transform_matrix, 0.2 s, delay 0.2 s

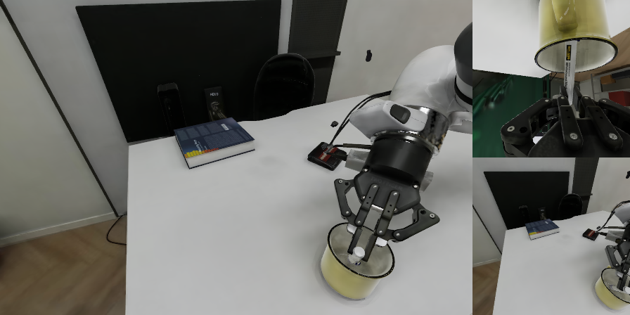R 337 327 125, -42 71 -57, -87 -50 2, 15. Camera 239 541 410, 77 -27 -58, -36 -93 -4
matrix: 0.273 -0.866 -0.418 0.337 -0.501 -0.499 0.707 0.327 -0.821 0.017 -0.570 0.125; gripper: 0.015

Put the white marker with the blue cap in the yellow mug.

matrix: 0.269 -0.867 -0.420 0.334 -0.475 -0.499 0.725 0.330 -0.838 0.005 -0.546 0.115; gripper: 0.046
